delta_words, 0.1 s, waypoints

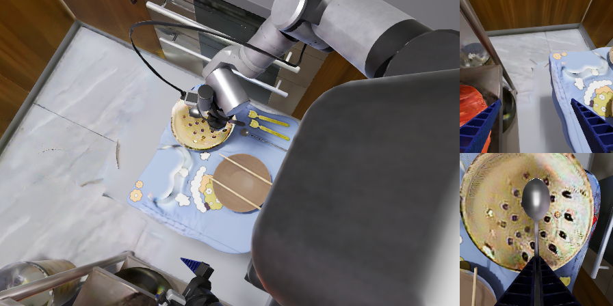R -30 1022 303, -14 99 4, 29 0 96, 7. L -147 888 -154, -66 60 45, 55 -1 83, 103. Camera 1093, 0 98 18, 100 0 0

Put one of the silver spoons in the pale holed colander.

R left 3 down 9 away 6 tipaway 0 close 7
